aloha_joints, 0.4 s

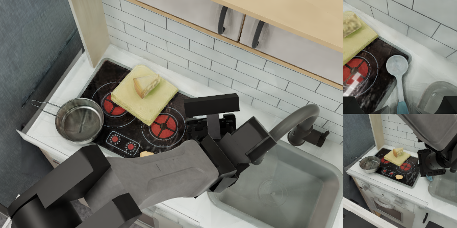R joints -29 113 67 -19 -34 -55, 394 -143 14, 58 32 -75, 54 -84 6, 39. Camera 92 -207 856, 37 19 -91, 45 -89 0
[-0.506, 1.976, 1.171, -0.329, -0.594, -0.958, 0.53]

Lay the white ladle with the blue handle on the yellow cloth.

[-0.504, 1.979, 1.173, -0.337, -0.579, -0.953, 0.54]
